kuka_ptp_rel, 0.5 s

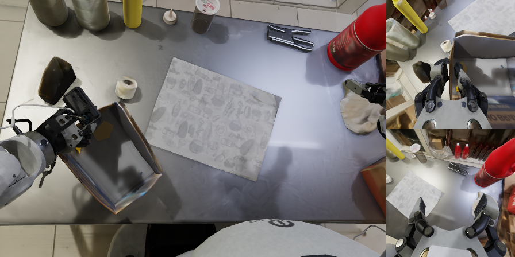R joints -86 -38 111 -125 -29 5 67, 456 -346 279, 79 22 -58, 25 -97 -3, 120. L joints 50 9 -20 -121 38 -9 6, 368 298 168, 62 -54 -57, -75 -63 -22, 12. Camera 150 207 867, 26 -19 -94, -3 -98 19

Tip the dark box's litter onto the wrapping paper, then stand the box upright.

L: PTP_REL {A1 -2.16, A2 1.73, A3 -2.14, A4 -0.96, A5 15.24, A6 -2.50, A7 11.41}
L: GRIP(5.3)
